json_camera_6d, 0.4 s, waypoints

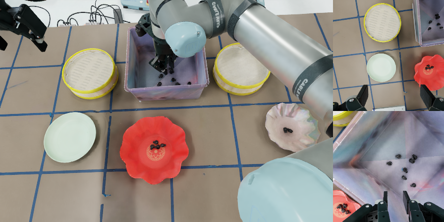R 5 -150 747, 5 40 91, 70 -66 26, 31. L -314 -139 476, 5 41 91, 99 7 -8, 89. Camera 791, -5 -41 -91
{"right": {"position": [0.005, -0.150, 0.747], "rotation": [-0.710, -0.630, 0.314, 0.703, -0.663, 0.258], "gripper": 0.031}, "left": {"position": [-0.314, -0.139, 0.476], "rotation": [0.094, -0.909, 0.406, 0.994, 0.066, -0.082], "gripper": 0.089}}

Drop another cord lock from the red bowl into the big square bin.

{"right": {"position": [-0.008, -0.087, 0.637], "rotation": [-0.844, -0.472, 0.255, 0.535, -0.781, 0.324], "gripper": 0.031}, "left": {"position": [-0.314, -0.139, 0.476], "rotation": [0.093, -0.910, 0.405, 0.995, 0.065, -0.082], "gripper": 0.089}}
